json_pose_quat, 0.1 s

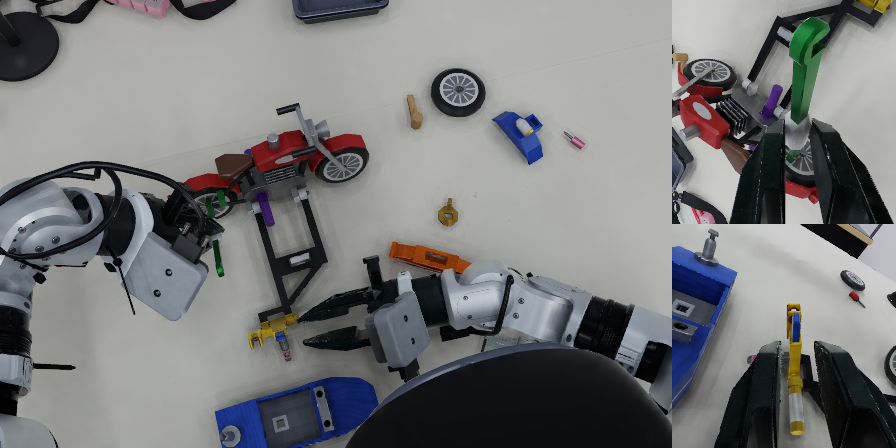R 199 42 56, 10 97 -23, 89 2 45, 18. L 303 111 100, 3 -61 -79, -46 70 -55, 13. Camera 76 54 684, 33 -10 -94, -28 -96 0
{"right": {"position": [0.199, 0.042, 0.056], "rotation": [0.295, -0.438, -0.649, -0.548], "gripper": 0.018}, "left": {"position": [0.303, 0.111, 0.100], "rotation": [0.064, 0.229, -0.919, 0.314], "gripper": 0.013}}

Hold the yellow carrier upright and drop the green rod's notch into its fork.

{"right": {"rotation": [0.295, -0.437, -0.649, -0.549], "gripper": 0.019}, "left": {"position": [0.303, 0.105, 0.100], "rotation": [0.063, 0.229, -0.919, 0.316], "gripper": 0.000}}
